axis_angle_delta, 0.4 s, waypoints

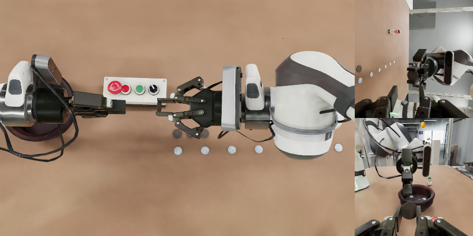R 412 -92 244, 5 97 -23, 100 -5 2, 27. L 408 0 252, 2 -99 -13, 2 -13 99, 38. Camera 267 -113 892, 18 -2 -98, 2 -100 2

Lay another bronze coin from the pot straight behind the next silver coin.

right position: -1.3 -5.5 0.2; rotation: -1.00 0.07 0.04 13.9; gripper: 0.0
left position: 0.2 5.9 -0.1; rotation: 0.98 0.14 -0.15 14.7; gripper: 3.8
